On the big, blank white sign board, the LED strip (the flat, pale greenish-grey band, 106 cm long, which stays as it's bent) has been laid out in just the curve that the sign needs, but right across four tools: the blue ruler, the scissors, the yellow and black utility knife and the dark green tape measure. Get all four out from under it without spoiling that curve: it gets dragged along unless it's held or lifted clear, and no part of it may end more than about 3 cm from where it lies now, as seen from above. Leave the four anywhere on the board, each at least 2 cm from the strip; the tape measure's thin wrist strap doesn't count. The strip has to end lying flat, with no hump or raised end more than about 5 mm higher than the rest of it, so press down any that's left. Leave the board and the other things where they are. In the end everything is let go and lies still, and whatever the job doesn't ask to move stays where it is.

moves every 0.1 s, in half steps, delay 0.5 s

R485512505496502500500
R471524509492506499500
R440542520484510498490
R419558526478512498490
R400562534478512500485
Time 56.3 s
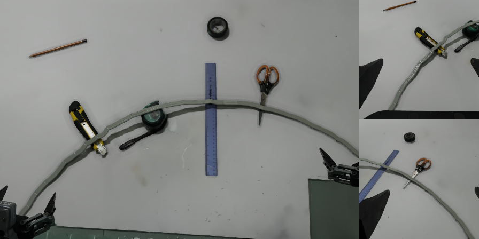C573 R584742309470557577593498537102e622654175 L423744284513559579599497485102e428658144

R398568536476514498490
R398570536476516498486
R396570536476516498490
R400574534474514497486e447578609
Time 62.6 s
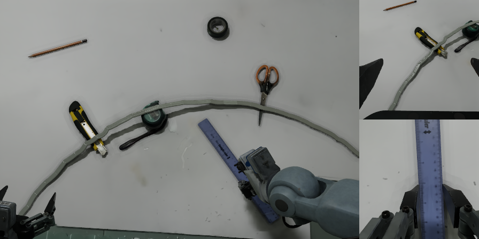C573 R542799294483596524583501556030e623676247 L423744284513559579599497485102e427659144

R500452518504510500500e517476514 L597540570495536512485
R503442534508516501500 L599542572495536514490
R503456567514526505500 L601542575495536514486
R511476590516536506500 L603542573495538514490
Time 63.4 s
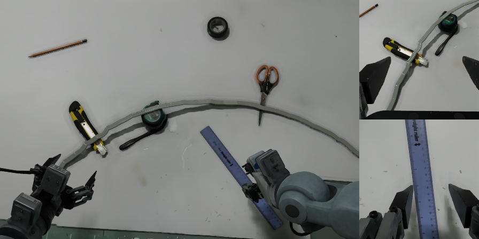C573 R545791296485595528587500549046e628670249 L447755300529566569589508455084e416672164

R523496609514532501500 L597546574494536516486
R521496609514532503500e457536508 L597544576494536516490
R523498609514534501500e449540507 L595546574494538516486
R526502605514538501500 L593546574494538516490
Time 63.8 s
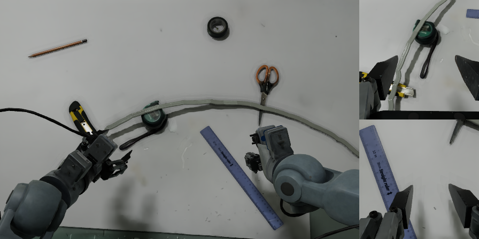C573 R549789315491591540597498525046e624674249 L468763315539572557572514433068e413685188

R521506591512530501500 L585544571494534516487
R520506584510522501500 L581542569494532516491
R516506562506514501500 L557532550495522512492
R509504545504510500500 L535522536497514508500
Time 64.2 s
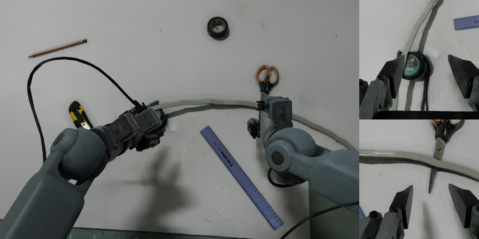C573 R553789336500587549600498502046e617680251 L489772329545579543550518415052e419692216

R504500524502506500500 L509518515497506506500
R497496512 L500508504
R497494508 L496504500
R497492508
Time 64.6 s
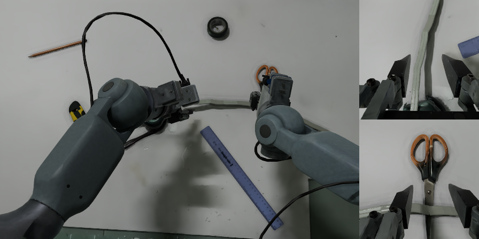C573 R557791352510583554599500483046e607685255 L508780343546584529526518405038e431692243

R495492508
R495494506
R498496502
R498498502
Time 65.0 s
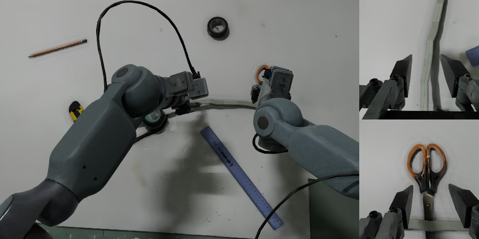C573 R558792356512583555598499480046e604686257 L511782346545586526521518404035e436691250

hold
hold
hold
hold
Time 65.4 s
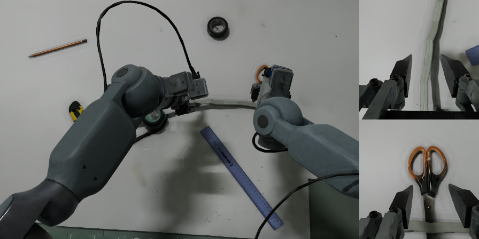C573 R558792357512583555598500480046e604686257 L511782346544586526521518404035e436691250

R502512500502498500500 L506518501
R502524502 L510538501
R502532496 L514554501
R502530496 L512560505
R502524500 L508548505
R502520500 L500534504e512492521
R500512498500498500461 L498518504500498500465e498490516
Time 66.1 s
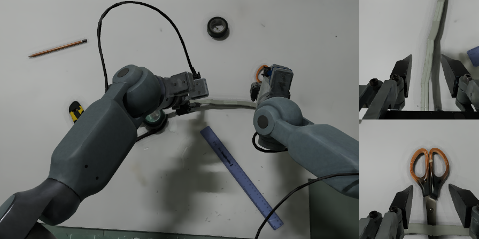C573 R558792357511582556598501480046e604686257 L512784346544586526521518404035e438691251

R500506498500498500461 L498506502500500500465
R502502498500500500473 L498502498500500500477
R502502498500500500480 L498500500500500500494
R502502498500500500481 L498500500500500500494
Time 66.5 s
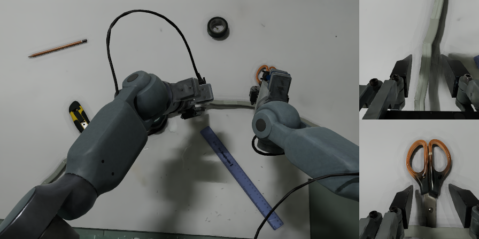C573 R558798357511582556598501480046e601688257 L515794347545586526521518404035e445691254

R502502498500500498481 L498500500500500500494
hold
hold
hold
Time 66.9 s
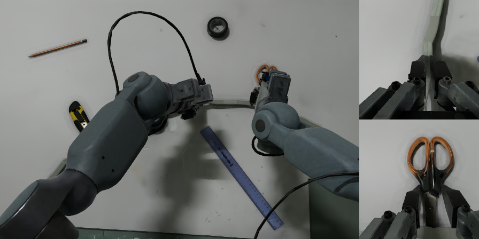C573 R558799357510582556598501481027e601688258 L515796347544586526521518404007e445690256

hold
L502486500500500496495
L502474500503500492495
R501498508 L502474500503502490495
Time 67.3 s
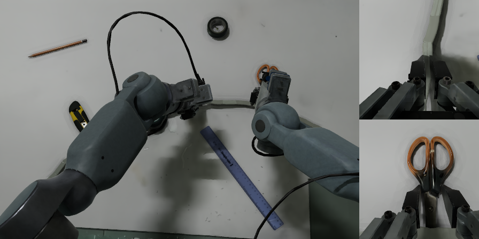C573 R558799357511582556598500481026e601688258 L514796347544586526521518404007e444690255

R502496516 L502480498501502492495
R508496539 L502490500
R512496560 L502496500
R517496572 Le489492509
R521496574 Le489492509
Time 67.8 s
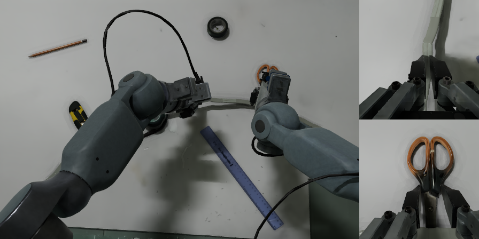C573 R558799357511582556598500481026e600688258 L514792347547584526522518404007e442690255

R521496570
R520496564
R515498552500500500488 L502512498500500504495
R512498539500500500490 L502522496499498508495
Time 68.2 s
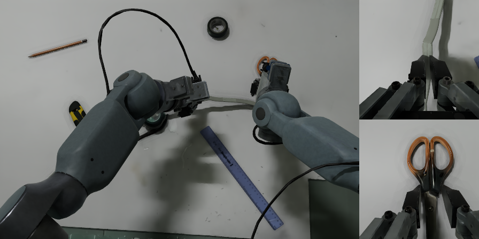C573 R559799365510582556598500481026e597687263 L515791347550583526522517404007e440690254

R510498521500502500490 L502526498497498508495
R505498509502500500490 L500524500497498508495e512490521
R502496504502500500529 L496514502499500506521e500488518
R502496502500500500529 L496504502500502502521
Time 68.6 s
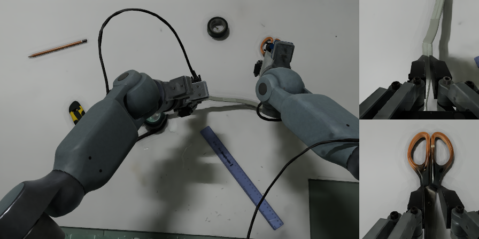C573 R561799378510582556598501481018e592686270 L514791348549583526522518404007e440689255

R500474498500494498522 L494482501500496500517
R500450496502488498506 L490464499500490500505
R475428485504466496500 L478440496503470494505
R447416470507446495500e588472469 L467426493503452490505
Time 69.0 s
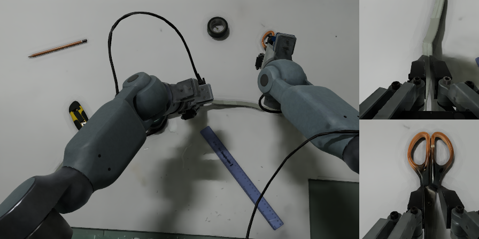C573 R562799381510582556598501481021e590685273 L515795347545586526522517404008e442689257

R410438457507436493500e567476475 L449446485503444490508
R389466448507434495500 L447466487505442488506
R374484439505432494500 L426488478503440490508
R381484442505434490500 L408498477501440490506e506524402
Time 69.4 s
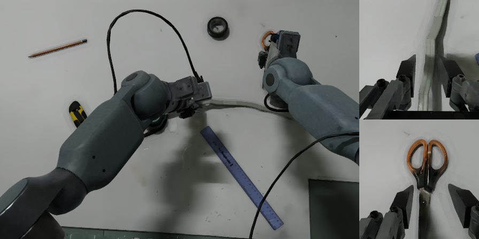C573 R563792380508582557599499488045e596683271 L512791347542586529529518406027e438689254

R375482443507434491495 L402498480501440490508e515520409
R375482441507432491495 L399498482503438492505
R379486440505432490495 L406496480503438490508
R379484441505434490500 L406498478501438488506e542510438
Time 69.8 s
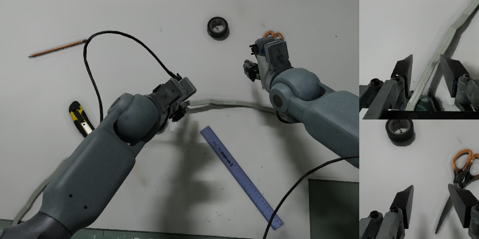C573 R546783371485579559594492533045e609678268 L499782346531583547566517427035e433695235

R375482443507434493500e464488543 L397500482501438490508e539506456
R375484443507434493500e455490546 L401498484503440492506
R383488446507436491500 L411502483503440490508
R389488448507434491500 L413506483503438490506
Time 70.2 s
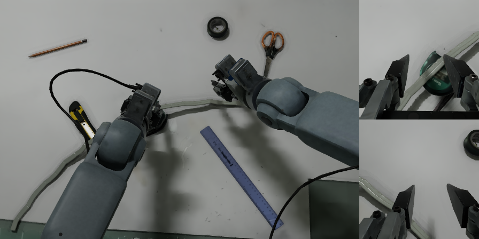C573 R521780359464579550566484573041e609673274 L478781343511580559592514464044e439700217

R396492453507440491495 L411514485501440490507e533502509
R406500458507446491495 L413524483501444490505e510502519
R427506466505458494500 L431522491502462496505
R452510481505472494500e448504513 L464522494500474496500
